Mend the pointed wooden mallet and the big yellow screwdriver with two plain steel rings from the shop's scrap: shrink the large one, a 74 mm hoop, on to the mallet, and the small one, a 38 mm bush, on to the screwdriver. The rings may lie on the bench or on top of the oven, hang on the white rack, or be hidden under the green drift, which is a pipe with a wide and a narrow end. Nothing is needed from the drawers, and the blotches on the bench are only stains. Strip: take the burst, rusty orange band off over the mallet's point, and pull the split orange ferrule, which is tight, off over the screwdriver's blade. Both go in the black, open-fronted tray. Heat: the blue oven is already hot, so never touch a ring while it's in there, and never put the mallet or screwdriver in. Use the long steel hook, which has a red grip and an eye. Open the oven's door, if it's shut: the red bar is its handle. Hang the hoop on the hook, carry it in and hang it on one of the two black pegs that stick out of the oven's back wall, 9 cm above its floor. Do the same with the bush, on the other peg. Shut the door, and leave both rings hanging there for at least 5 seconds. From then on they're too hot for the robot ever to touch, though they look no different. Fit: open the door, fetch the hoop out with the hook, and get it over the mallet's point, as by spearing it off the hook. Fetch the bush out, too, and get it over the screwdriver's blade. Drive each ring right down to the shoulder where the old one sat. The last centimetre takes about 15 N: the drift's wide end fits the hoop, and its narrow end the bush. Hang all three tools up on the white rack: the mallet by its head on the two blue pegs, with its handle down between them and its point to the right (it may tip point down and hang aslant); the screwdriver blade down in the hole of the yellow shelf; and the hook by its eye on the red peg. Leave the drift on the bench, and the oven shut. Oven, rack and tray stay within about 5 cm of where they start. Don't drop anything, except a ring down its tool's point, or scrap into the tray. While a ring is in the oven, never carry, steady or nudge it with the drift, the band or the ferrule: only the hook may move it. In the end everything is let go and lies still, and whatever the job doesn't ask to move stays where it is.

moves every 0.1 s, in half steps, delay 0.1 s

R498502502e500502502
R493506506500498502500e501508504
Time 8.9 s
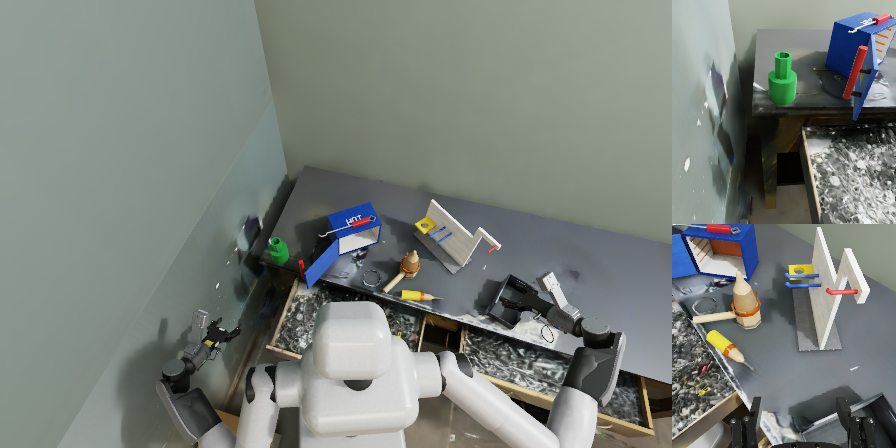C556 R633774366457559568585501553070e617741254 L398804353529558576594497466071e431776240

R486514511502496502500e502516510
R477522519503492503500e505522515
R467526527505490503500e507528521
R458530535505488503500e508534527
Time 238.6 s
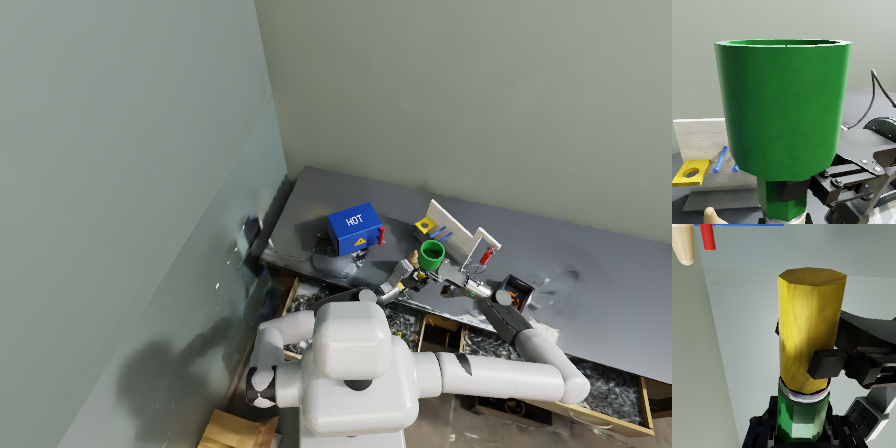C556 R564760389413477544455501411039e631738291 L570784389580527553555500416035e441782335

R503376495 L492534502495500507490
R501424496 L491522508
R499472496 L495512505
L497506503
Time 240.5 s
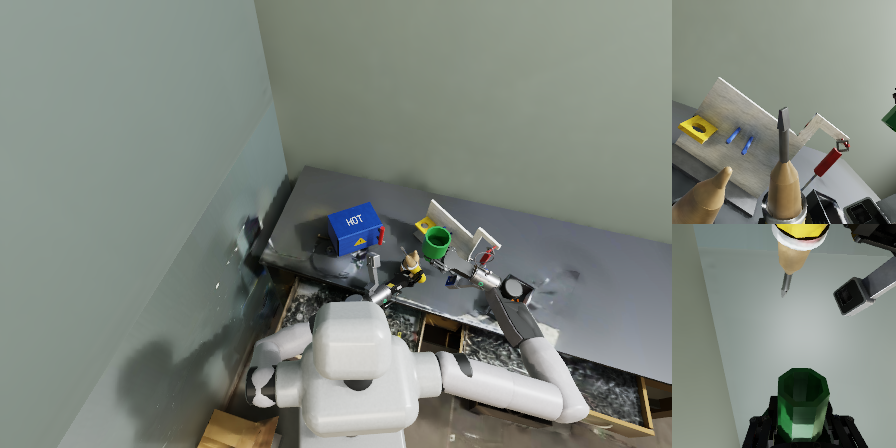C556 R564742389413476544455501411039e629742281 L565785393581513557551438441035e438789324

hold
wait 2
L497484505496496493490e502502498
L485442515488488472490e504506491
L465390530477478448490e509510484
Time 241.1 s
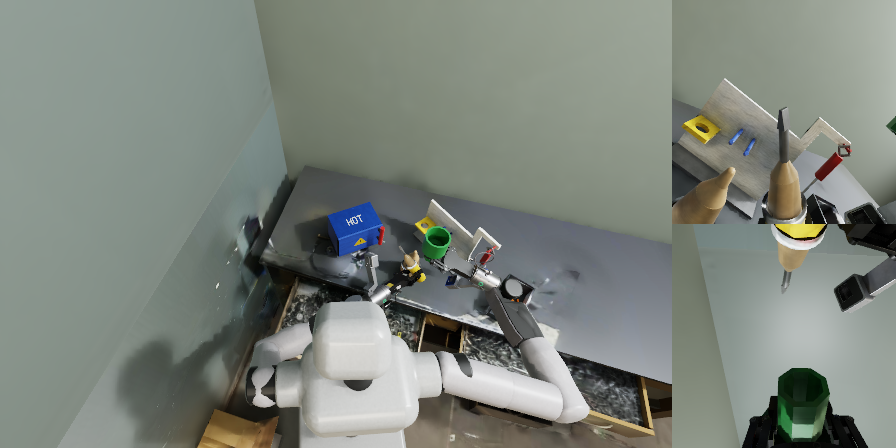C556 R564742389413476544455501411039e629742281 L564783394580510559550433444035e438789323

L438364544467470431490e512514477
L411366554461466422490e513516473
L393390553457466423490e514516470
L393422545459470431490e514514470
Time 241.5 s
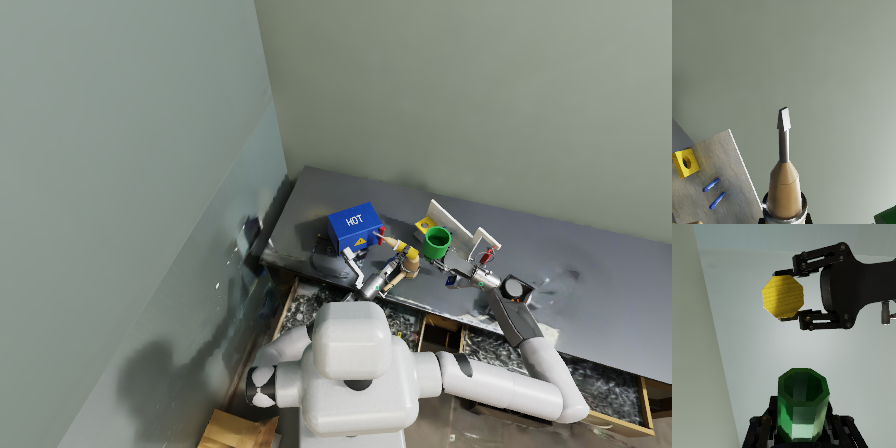C556 R564742389413476544455501411039e629742281 L549759404565492576518405474035e440792319

L411452531466476446490e511512475
L444474516479486468490e509506486
L478486503491494488490e505502495
L496492499
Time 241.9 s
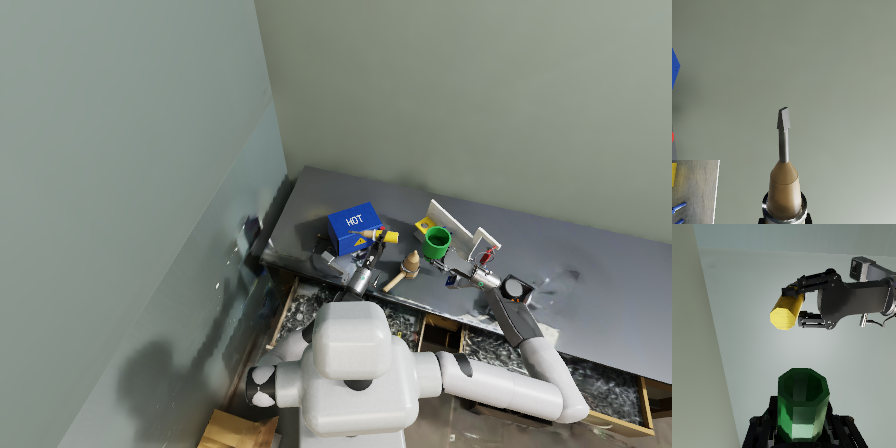C556 R564742389413476544455501411039e629742281 L534751410550491586489401496035e442794315

L502494498
L502494498
L502494498
L502494498
L502496498
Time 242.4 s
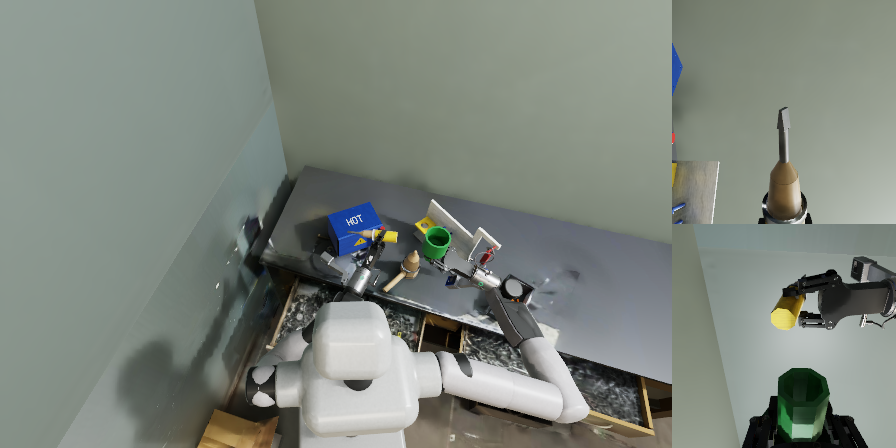C556 R564742389413476544455501411039e629742281 L533751410549491586488401496035e442794315

hold
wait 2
R503498503497502505490e499502496
R510494508487508517490e495510487
R520494516473516536490e490520473
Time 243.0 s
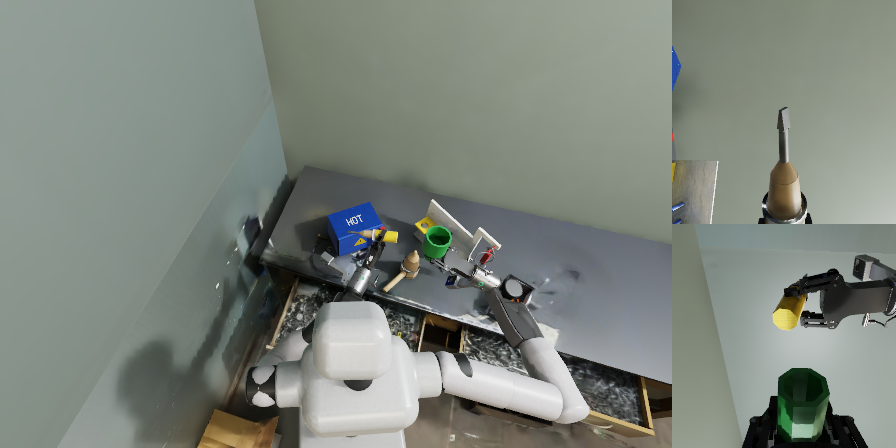C556 R565741390415474546453497412039e628743280 L533750410549491586488401496035e442794315

R531502520462520553490e484528463
R537518521452520565490e476536454
R537534519446520573490e471540449
R527548513443516578490e466542446
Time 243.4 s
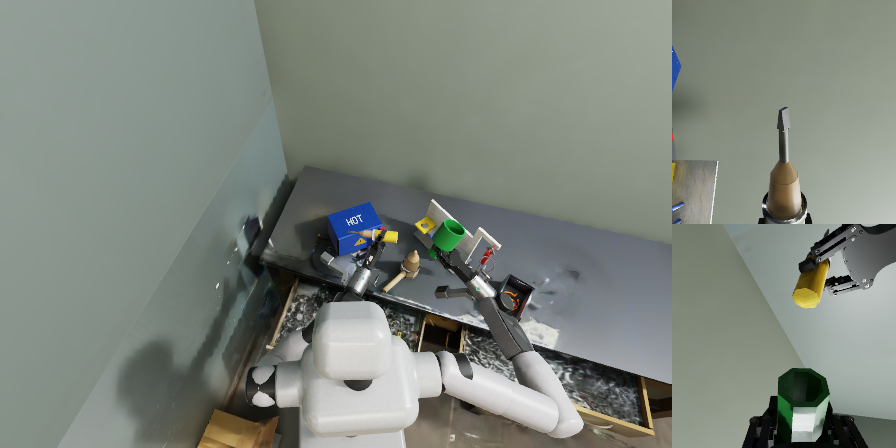C556 R573742395437461567451452427039e625748273 L533750410549491586488401496035e442794315

R513562503441508578490e460540447
R495564495444500575490e459538451
R479558488453496569490e460534457
R468546484461494559490e464530465
